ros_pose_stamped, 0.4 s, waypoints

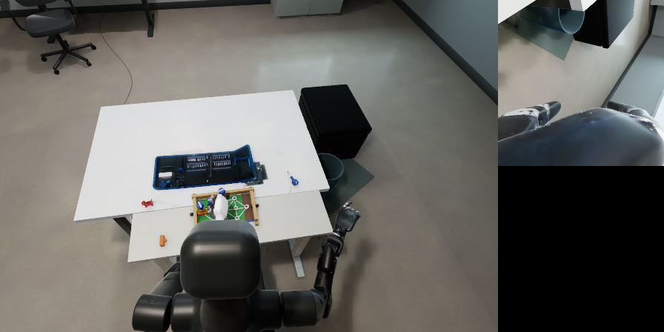R 428 -549 128, 71 -39 -59, 59 -13 80, 47, tips -34 81 169, -36 147 180, -33 94 115, -52 94 112, -70 99 108. L 482 92 131, 63 60 -49, 76 -60 23, 31, tips 3 88 165, 5 143 177, 14 99 111, 32 102 111, 50 107 111. Camera -87 -48 1237, 57 -3 -82, -3 -100 2
right_pose: {position: {x: 0.4282, y: -0.5486, z: 0.1281}, orientation: {x: 0.727, y: 0.515, z: 0.196, w: 0.409}}
right_gripper: {position: 0.0466}
right_thumb: {thumb_x: -0.0336, thumb_y: 0.0814, thumb_z: 0.1687}
right_index: {index_x: -0.0364, index_y: 0.1472, index_z: 0.1795}
right_middle: {middle_x: -0.0332, middle_y: 0.0938, middle_z: 0.1153}
right_ring: {ring_x: -0.0518, ring_y: 0.0944, ring_z: 0.1125}
right_little: {little_x: -0.0701, little_y: 0.0986, little_z: 0.1085}
left_pose: {position: {x: 0.4824, y: 0.0918, z: 0.1306}, orientation: {x: -0.750, y: -0.428, z: -0.489, w: 0.124}}
left_gripper: {position: 0.0315}
left_thumb: {thumb_x: 0.0032, thumb_y: 0.0878, thumb_z: 0.1645}
left_index: {index_x: 0.0054, index_y: 0.1428, index_z: 0.1774}
left_middle: {middle_x: 0.0135, middle_y: 0.0990, middle_z: 0.1113}
left_ring: {ring_x: 0.0321, ring_y: 0.1024, ring_z: 0.1109}
left_little: {little_x: 0.0496, little_y: 0.1070, little_z: 0.1106}

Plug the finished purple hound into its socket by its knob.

right_pose: {position: {x: 0.4282, y: -0.5487, z: 0.1281}, orientation: {x: 0.727, y: 0.515, z: 0.196, w: 0.409}}
right_gripper: {position: 0.0519}
right_thumb: {thumb_x: -0.0335, thumb_y: 0.0821, thumb_z: 0.1686}
right_index: {index_x: -0.0364, index_y: 0.1470, index_z: 0.1795}
left_pose: {position: {x: 0.4833, y: 0.0920, z: 0.1243}, orientation: {x: -0.752, y: -0.423, z: -0.489, w: 0.128}}
left_gripper: {position: 0.0225}
left_thumb: {thumb_x: 0.0032, thumb_y: 0.0877, thumb_z: 0.1645}
left_index: {index_x: 0.0054, index_y: 0.1429, index_z: 0.1774}
left_little: {little_x: 0.0495, little_y: 0.1070, little_z: 0.1105}
